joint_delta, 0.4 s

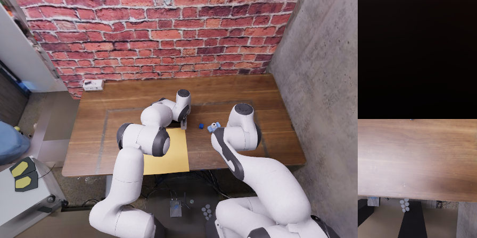R joints 0 -37 0 -160 -1 121 44, 322 -250 289, -4 -1 -100, 3 -100 1, 78. L joints -18 48 -7 -91 9 139 -72, 629 -33 38, 0 1 -100, 100 -5 0, 29. Camera -109 9 1238, 53 -1 -85, -6 -100 -3

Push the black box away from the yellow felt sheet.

L585441500400492542576501
